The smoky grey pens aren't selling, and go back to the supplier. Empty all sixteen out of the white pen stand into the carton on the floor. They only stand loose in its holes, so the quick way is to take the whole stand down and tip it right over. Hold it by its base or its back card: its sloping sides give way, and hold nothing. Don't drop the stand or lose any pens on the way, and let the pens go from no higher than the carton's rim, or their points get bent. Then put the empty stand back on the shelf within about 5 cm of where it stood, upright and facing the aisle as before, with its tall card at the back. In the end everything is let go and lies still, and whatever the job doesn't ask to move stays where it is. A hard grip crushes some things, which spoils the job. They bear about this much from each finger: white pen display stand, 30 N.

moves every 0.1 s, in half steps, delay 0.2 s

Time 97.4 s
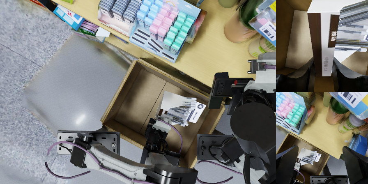C585 R546637263503552586600497499087 L505772230521562576594509467029

L429512541516534579500
L428508539518534578500
L426502538520532578500
L422496540524532580500
L415490543528530581500
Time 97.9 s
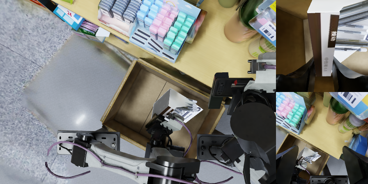C585 R546637263503552586600497499087 L505775233520562575579535450029

L411484546533530583500
L411478546539530582500
L413474543541530582500
L417472543544530579500
L420470538544532579500
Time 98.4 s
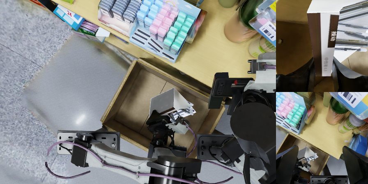C585 R546637263503552586600497499087 L503774236519559579557558442029

L424468540546532577500
L426464540548530577500
L432462539550530576500
L440458538552530574500
L444454535554530574500
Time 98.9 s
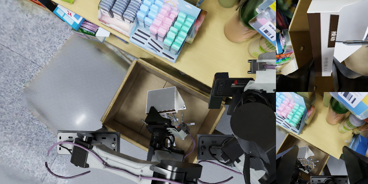C585 R546637263503552586600497499087 L499771239521547586532580449029

L448450535555528572500
L453462528544520559500
L457472524532512548500
L456482520523506539500
L454488518519504536500
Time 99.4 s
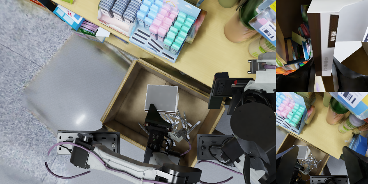C585 R546637263503552586600497499087 L497766243527532591507593465029

L454492518516502534500
L452492518514502534500
L450494518515502536500
L448494519515502536500
L448494519515500536500
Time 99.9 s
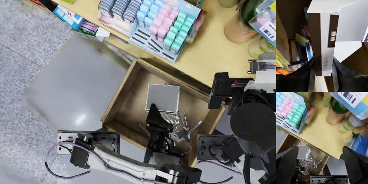C585 R546637263503552586600497499087 L498765243528530591505594467029

L446494519514500534500
L446494519514500534500
L446494519514500534500
L446494519514500534500
L446494519515500536500
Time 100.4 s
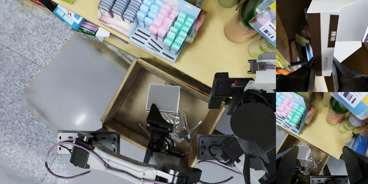C585 R546637263503552586600497499087 L499765243528530591505594467029

L446494519514500534500
L448494517514500534500
L452492516514500532500
L454492516512500533500
L455492514512500533500
L455492514512500531500
